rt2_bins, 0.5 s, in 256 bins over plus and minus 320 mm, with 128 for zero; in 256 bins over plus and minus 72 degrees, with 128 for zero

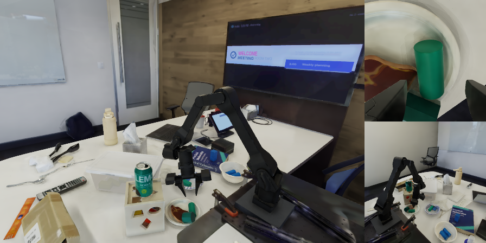R 274 68 84, -26 1 -97, -70 -69 18, 41. Camera -179 566 636, 68 -65 -33, -68 -73 4

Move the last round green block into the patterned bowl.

0 127 129 122 127 127 124 96
